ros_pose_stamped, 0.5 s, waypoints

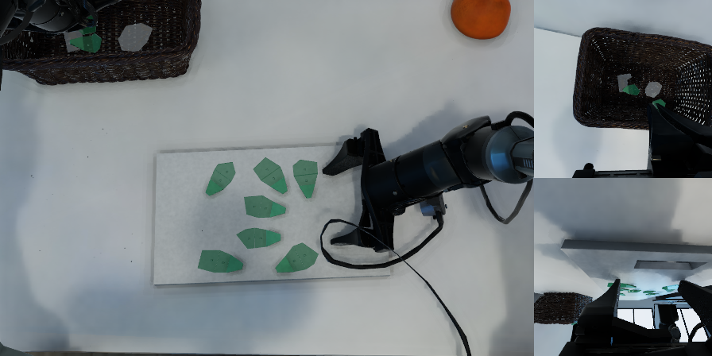R 250 -67 26, -6 65 -76, -100 -9 0, 95. L 470 290 136, 39 0 -92, 21 -97 9, 4. Camera 4 -4 851, 32 4 -95, 3 -100 -3
right_pose: {position: {x: 0.2501, y: -0.0666, z: 0.0257}, orientation: {x: -0.693, y: 0.631, z: 0.258, w: 0.235}}
right_gripper: {position: 0.0952}
left_pose: {position: {x: 0.4703, y: 0.2904, z: 0.1363}, orientation: {x: 0.974, y: 0.110, z: 0.197, w: 0.022}}
left_gripper: {position: 0.0042}

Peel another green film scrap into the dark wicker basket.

right_pose: {position: {x: 0.2423, y: -0.0812, z: 0.0008}, orientation: {x: -0.690, y: 0.653, z: 0.241, w: 0.198}}
right_gripper: {position: 0.0946}
left_pose: {position: {x: 0.4793, y: 0.2948, z: 0.1378}, orientation: {x: 0.971, y: 0.107, z: 0.212, w: 0.022}}
left_gripper: {position: 0.0000}
